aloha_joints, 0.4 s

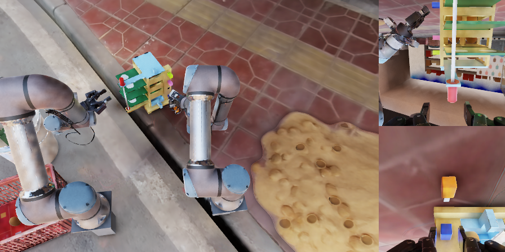R joints 84 -28 114 -219 -66 -22, 666 -131 212, 68 33 -66, -44 90 0, 34. L joints 94 -47 119 -104 -207 152, 569 232 427, 43 -87 25, 90 45 0, 52. Camera -335 -2 1546, 51 -13 -85, -14 -99 6
[1.634, -0.825, 2.078, -1.810, -3.605, 2.647, 0.60, 1.458, -0.497, 1.995, -3.830, -1.155, -0.384, 0.39]

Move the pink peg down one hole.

[1.634, -0.825, 2.078, -1.810, -3.605, 2.647, 0.60, 1.466, -0.765, 2.075, -3.654, -1.160, -0.378, 0.38]
